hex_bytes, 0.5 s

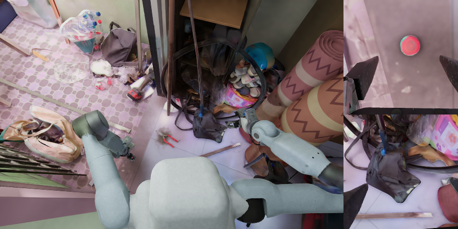R 332 1072 424, -17 83 53, 94 -3 35, 101. L -326 1391 271, -1 100 0, 87 1 -49, 77. Camera 1514, -2 92 39, 100 2 0

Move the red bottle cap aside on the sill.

8008008008008008000008118339618067FE804722
